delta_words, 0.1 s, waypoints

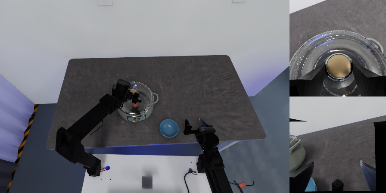R 302 859 367, -20 22 95, 95 27 14, 91. L -57 787 513, 35 66 66, 88 0 -47, 47. Camera 986, 1 85 53, 100 -2 0

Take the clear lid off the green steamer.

L left 62 up 22 away 2 tipaway 2 ccw 6 tipright 1 close 44
